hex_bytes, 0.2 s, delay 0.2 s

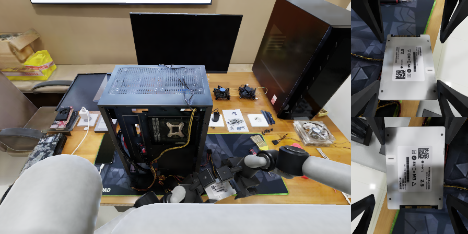R 197 612 258, -32 94 -12, -33 1 94, 90. L 119 617 236, 79 55 28, 34 -1 -94, 69. Base. Camera 689, 0 72 70, 100 0 0

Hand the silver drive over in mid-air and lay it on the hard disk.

73F7D87498107C77500007477B66B57C37F3857ACB800800800
